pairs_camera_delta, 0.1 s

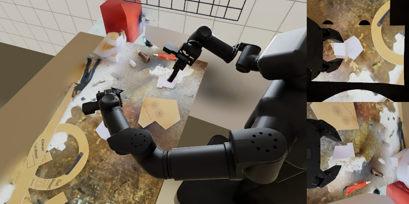R 106 -156 1177, -32 43 84, 37 -76 53, 98. L -205 107 1032, 0 57 82, -19 -81 56, 71. Camera 942, 0 -57 -82

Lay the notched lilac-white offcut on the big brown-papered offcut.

R: position x=-16 y=+16 z=+19 rotation rx=-3.5 ry=+6.2 rz=-7.9 grip=-11 | L: position x=-30 y=+22 z=-2 rotation rx=+0.0 ry=-3.5 rz=-5.1 grip=-15
